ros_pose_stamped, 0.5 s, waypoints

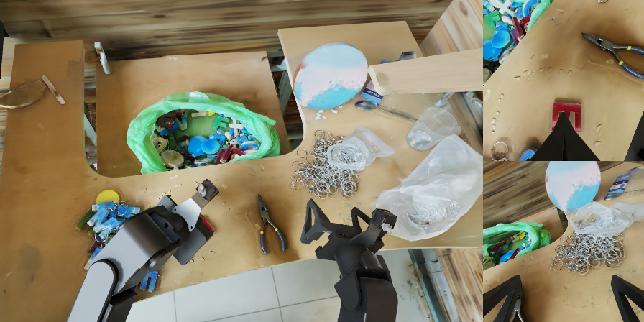R 443 -233 150, 93 -1 -36, -12 -94 -30, 99. L 450 20 120, 38 -46 -80, -78 -63 -1, 0. Camera 272 20 750, 42 -13 -90, -10 -99 10
right_pose: {position: {x: 0.4430, y: -0.2333, z: 0.1497}, orientation: {x: -0.812, y: 0.139, z: -0.560, w: 0.091}}
right_gripper: {position: 0.0989}
left_pose: {position: {x: 0.4499, y: 0.0196, z: 0.1205}, orientation: {x: 0.856, y: -0.409, z: 0.288, w: 0.133}}
left_gripper: {position: 0.0000}

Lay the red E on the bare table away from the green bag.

left_pose: {position: {x: 0.4476, y: 0.0207, z: 0.1105}, orientation: {x: 0.857, y: -0.412, z: 0.280, w: 0.130}}
